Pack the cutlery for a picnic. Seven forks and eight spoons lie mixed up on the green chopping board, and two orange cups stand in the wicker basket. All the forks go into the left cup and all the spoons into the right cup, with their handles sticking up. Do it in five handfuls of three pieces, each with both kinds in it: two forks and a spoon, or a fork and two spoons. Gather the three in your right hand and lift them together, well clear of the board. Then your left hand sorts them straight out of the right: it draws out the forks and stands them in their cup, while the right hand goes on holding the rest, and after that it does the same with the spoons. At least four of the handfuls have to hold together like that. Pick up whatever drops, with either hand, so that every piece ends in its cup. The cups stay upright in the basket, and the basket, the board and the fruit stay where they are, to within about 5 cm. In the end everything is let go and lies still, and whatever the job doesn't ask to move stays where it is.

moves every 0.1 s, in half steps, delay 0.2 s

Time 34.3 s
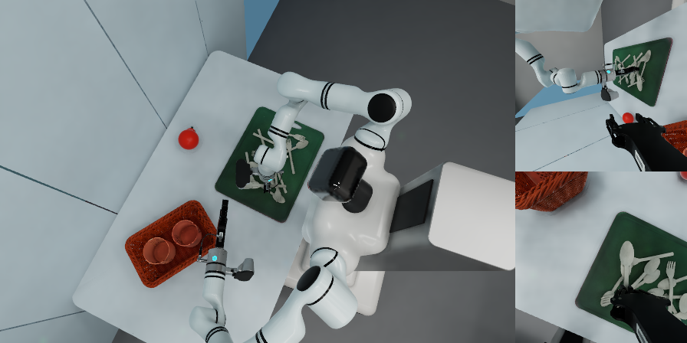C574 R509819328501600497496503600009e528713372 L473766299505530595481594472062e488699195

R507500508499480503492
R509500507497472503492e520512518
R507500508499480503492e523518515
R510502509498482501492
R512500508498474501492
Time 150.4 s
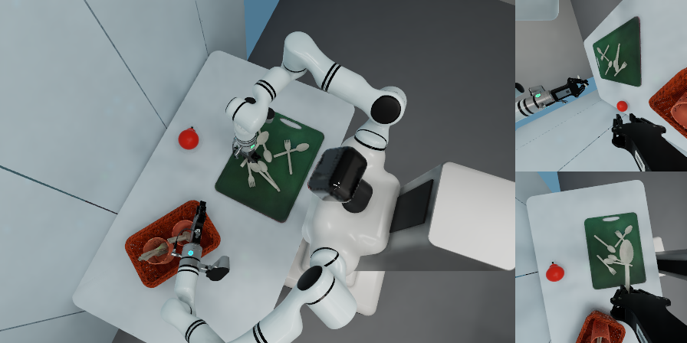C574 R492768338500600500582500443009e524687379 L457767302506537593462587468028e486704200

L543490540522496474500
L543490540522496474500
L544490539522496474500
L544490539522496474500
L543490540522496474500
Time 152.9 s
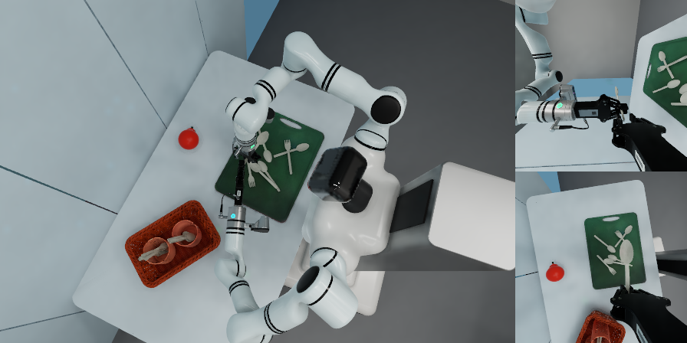C574 R492768338500600500582500443009e524687379 L487763335508499600501600501017e497731213

L498508501
L497508499
L497508499
L497506499
L499506498
L499506498
L499506498
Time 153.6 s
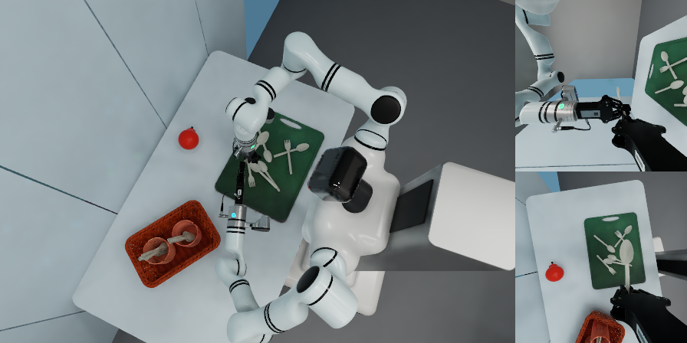C574 R492768338500600500583500444009e524687379 L488762335508498600501600502002e497732214

L499506498
L499506498
L499506498
L499504498
L499504498
L499506498
L499506498
L499504498
L499504498
R500500500500500500538 L499506498
R500500500500500500538 L499506498
R501500497500500500528 L502496499
R503502497499500498510 L501488502
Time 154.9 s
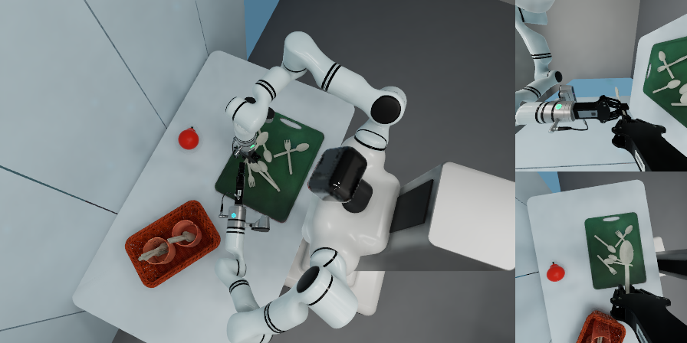C574 R491767338499600500582501443036e524687379 L487765335507501600500600499002e497732213

R503502497 L501490502
R503502497 L501494502
L501496502
hold
R503500503 L497498497
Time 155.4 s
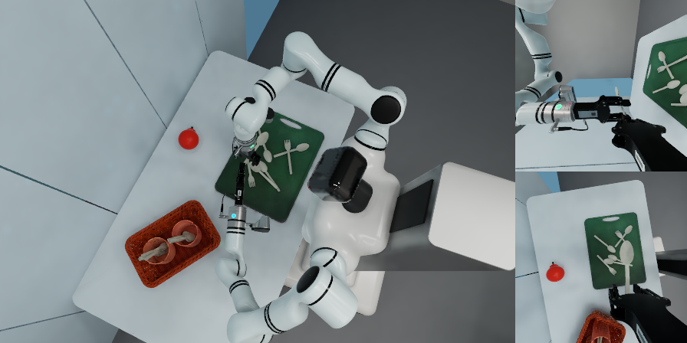C574 R491767338500600500582500443045e524687379 L487764335508500600501600500002e497731213

R505500507 L493500492
R515500522 L483506477
R524500536 L477508466497502503500
R527500543 L469506458492502507500
R527500543 L468502454489504511500
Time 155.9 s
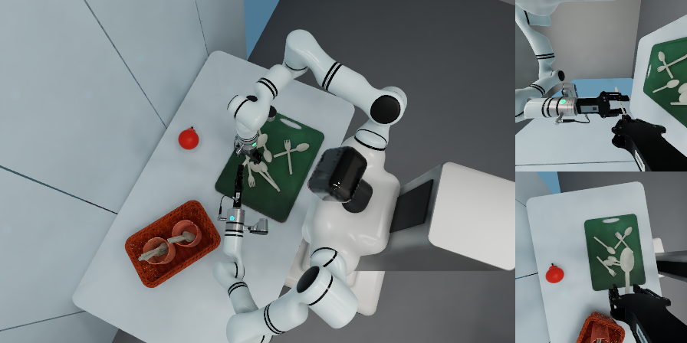C574 R494768341500600500583500444045e527687382 L485764331508499600501600501002e496729212

R526500540 L467500453488506513500
R523500538 L466498451489506515500
R512506527501506502471 L469494456485506518500
R504512516501510502471 L470490460482508522500
R502526516500520500482 L468486467478510526500
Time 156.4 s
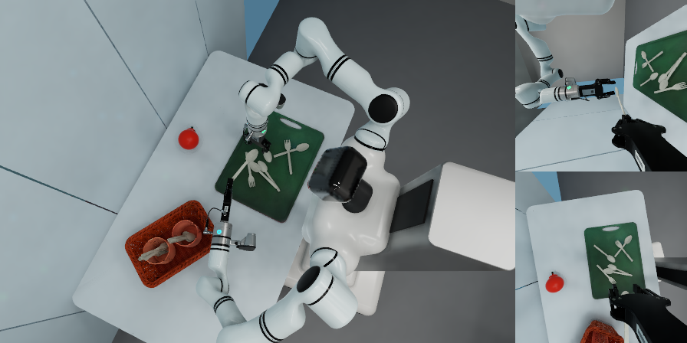C574 R500768351500600500581500442035e534688390 L477763319512511599489599490002e490718205

R503538525500530500500 L469482473475510529500
R504546528500534500500 L471478475475510531500
R504548528500534500500 L470480473473510531500
R504548528500536500500 L469482473473512531500
R502548529500536500500 L467478474474512533500
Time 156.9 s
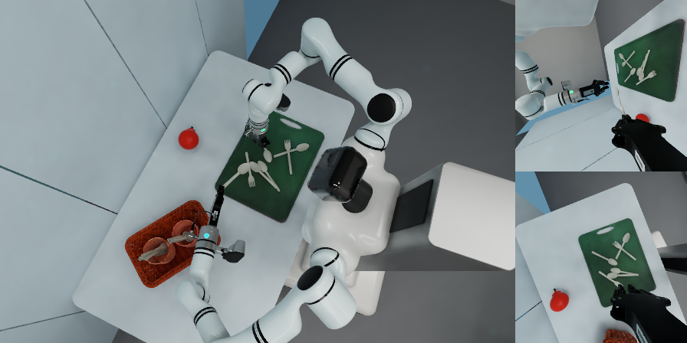C574 R500777356499600501564501423017e538692393 L470758312515534593465590473001e483699201

R502550529498536501500 L466480472475510531500
R504550528499536503500 L463482471476510528500
R507550529500536500500 L458490467479508525500
R504550528500536500500 L453492466483508523500
R502550529500538500500 L451498461484508521500
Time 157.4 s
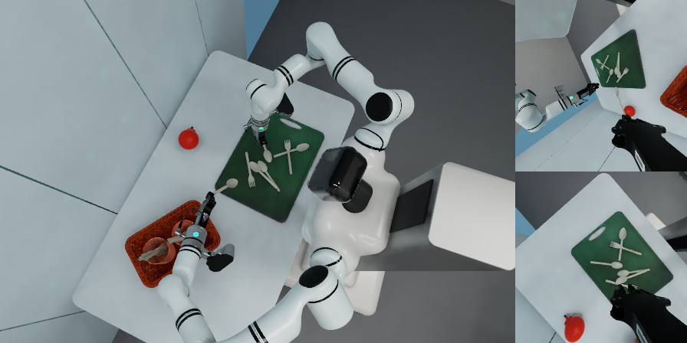C574 R501789364498600501535502406017e543699395 L462754305512556582442571460001e480680202

R504550528500536500500 L451498461484506519500
R504548528500536500500 L450500459484506519500
R506548528500536500500 L451498461485508518500
R507550529500536500500 L451500461485506518500
R507550529500536500500 L453500460484506519500
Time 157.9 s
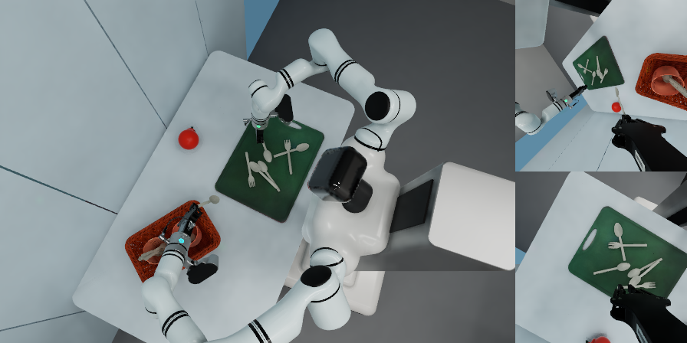C574 R501801371498600502502502400017e547706395 L449753295507568573428554456001e480671204

R504550528500536500500 L450498459484506519500
R504550528501536502500 L449496461484508521500
R505546526501536502500 L451498461484508519500
R508538521500534500500 L454498464485506516500
R504524511500520500500 L470498477492504512500
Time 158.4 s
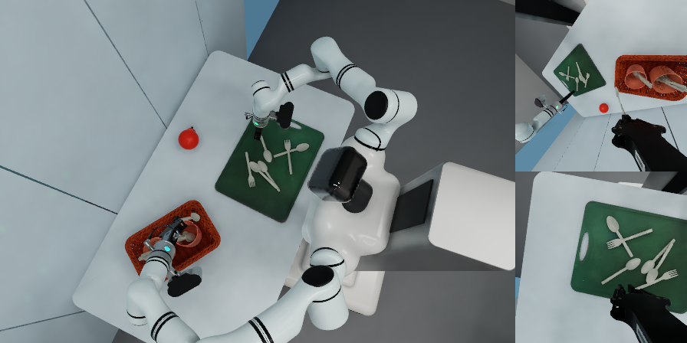C574 R502813379498600503468503405017e550712394 L437754285498578562418535454001e479668206

R500516506498518501500 L476498481493502509500
R500512506498522501500 L474500478493502509500
R503512507500520500500 L473498478493502509500
R501508504500514500500 L481500484494502507500
R500510504500518500500 L484500487494502507500
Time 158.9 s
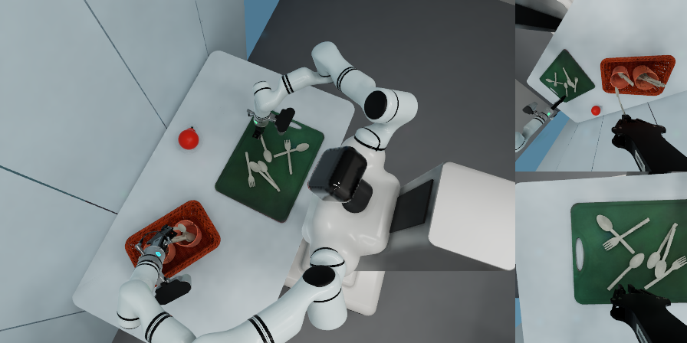C574 R502818381498600503450502413017e552716393 L431753279493582557414524454001e479666208

R498512507501524502500 L487500488496502506500
R500510506501522502500 L485498489496502506500
R501506504500512500500 L488498492
R502508506500514500500 L495498498
R500510506500520500500
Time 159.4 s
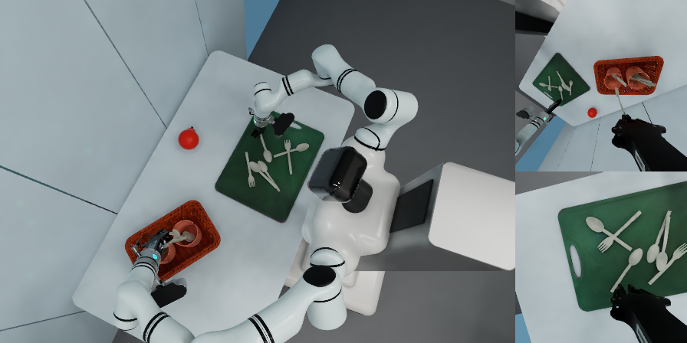C574 R502820382498600504437502422017e552718392 L428753277491584554413519455001e479665208

R502510506500520500500
R501508504500516500500
R501506504500512500500
R499504503499554503500
R501502502500596504500
